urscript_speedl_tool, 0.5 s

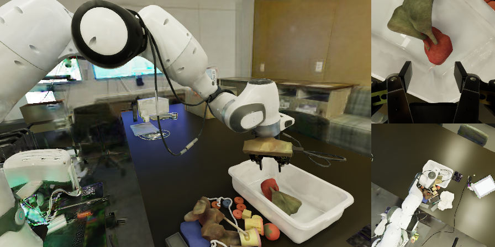R 293 389 599, 23 96 17, -87 12 48, 60. Camera 557, -2 31 95, 100 6 0

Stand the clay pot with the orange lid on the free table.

speedl(in_tool([0.091, -0.023, -0.008, -0.21, 0.02, 0.63]), a=5)
rq_move(79)
